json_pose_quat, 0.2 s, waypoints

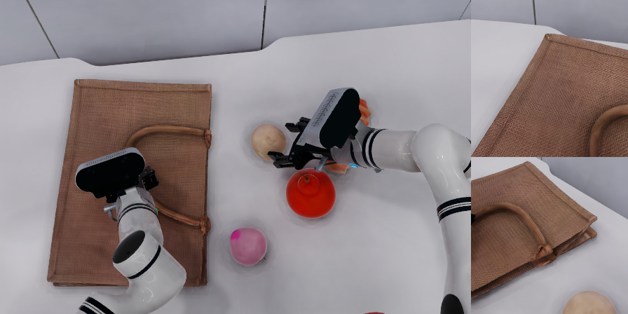R 473 -69 70, 40 55 -73, 79 -61 -2, 54. L 452 203 47, 62 17 -77, 26 -97 0, 30. Camera 110 59 1032, 34 -4 -94, -12 -99 0
{"right": {"position": [0.473, -0.069, 0.070], "rotation": [0.169, -0.836, -0.409, -0.325], "gripper": 0.054}, "left": {"position": [0.452, 0.203, 0.047], "rotation": [0.045, -0.932, -0.122, -0.339], "gripper": 0.030}}

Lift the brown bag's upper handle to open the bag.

{"right": {"position": [0.474, -0.067, 0.066], "rotation": [0.165, -0.834, -0.414, -0.326]}, "left": {"position": [0.457, 0.203, 0.042], "rotation": [0.047, -0.931, -0.126, -0.339], "gripper": 0.029}}
